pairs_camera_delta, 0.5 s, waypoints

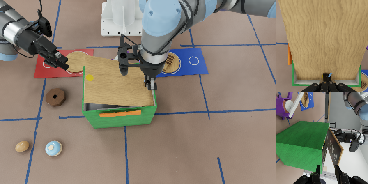R -261 -102 633, 85 53 -1, 25 -41 -88, 40. L 35 -33 643, -4 41 91, -10 -91 41, 0. Camera 810, 4 -41 -91

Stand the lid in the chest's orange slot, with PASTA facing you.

R: position x=+45 y=-12 z=-31 rotation rx=-0.9 ry=-6.5 rz=+3.0 grip=+1 | L: rotation rx=-0.1 ry=+0.0 rz=+0.1 grip=+1
